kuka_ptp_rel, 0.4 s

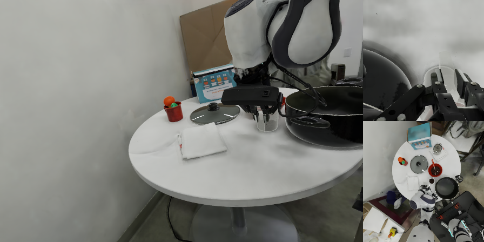R joints 34 33 -31 -139 -29 170 111, 484 -21 75, 9 -33 -94, 96 27 0, 22. Camera 189 462 345, 78 -49 -39, -59 -78 -22

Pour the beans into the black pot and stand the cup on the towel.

PTP_REL {A1 1.27, A2 -5.52, A3 -1.44, A4 -1.35, A5 -0.69, A6 -3.90, A7 -1.08}
GRIP(0.5)
